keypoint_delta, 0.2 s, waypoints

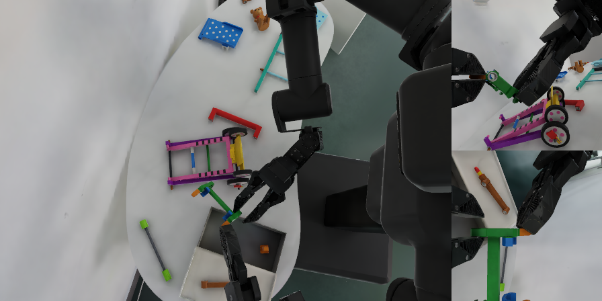R 38 763 28, -60 47 -64, -70 8 71, 27. L 2 711 -16, -25 26 93, -23 92 -32, 7. Camera 963, 0 97 24, 100 0 0

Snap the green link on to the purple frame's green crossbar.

R500506502503501497497501504 L500500485502493502499507498
